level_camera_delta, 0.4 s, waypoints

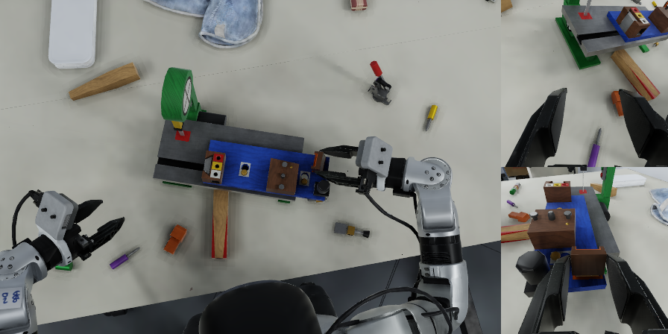R 124 829 227, -93 29 23, 24 0 97, 31. L -229 815 138, 61 52 60, 78 -26 -57, 48. Camera 926, 0 97 26, 100 0 0

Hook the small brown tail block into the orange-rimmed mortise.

R506506498506500532469 L500500500500500500501
